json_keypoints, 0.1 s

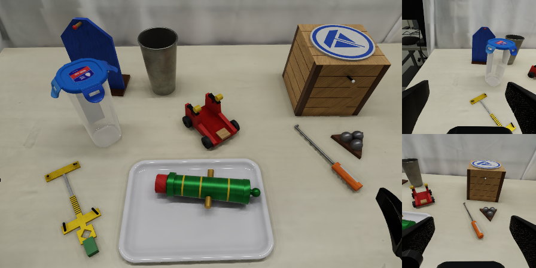R 179 -276 175, 95 13 -30, 14 -99 4, 99. L 179 310 191, 97 6 -25, 5 -100 -4, 99. Camera 20 10 484, 63 -1 -78, 1 -100 2
{"right": {"points": [64.9, -291.5, 210.2, 169.9, -217.4, 172.2, 187.1, -335.5, 177.2]}, "left": {"points": [62.5, 303.1, 221.0, 181.5, 250.5, 188.8, 175.6, 369.6, 193.7]}}

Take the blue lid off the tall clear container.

{"right": {"points": [69.9, -290.5, 216.6, 172.1, -216.5, 171.3, 190.8, -334.2, 178.7]}, "left": {"points": [68.6, 303.3, 235.8, 186.1, 250.7, 198.7, 180.2, 369.8, 203.0]}}
